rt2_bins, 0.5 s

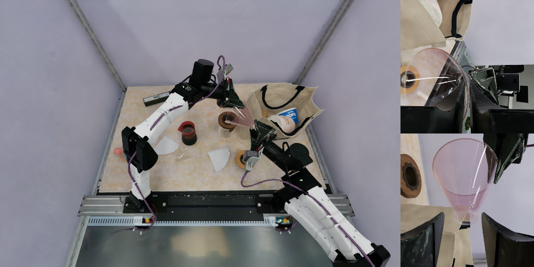R 254 -169 273, 74 68 2, 9 -12 99, 50. L 324 -119 329, 3 -96 -28, -37 -27 89, 6. Camera -106 20 854, 50 3 -87, 1 -100 -3

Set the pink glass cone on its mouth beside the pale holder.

0 128 128 130 129 126 128 255 128 128 128 128 128 128 255
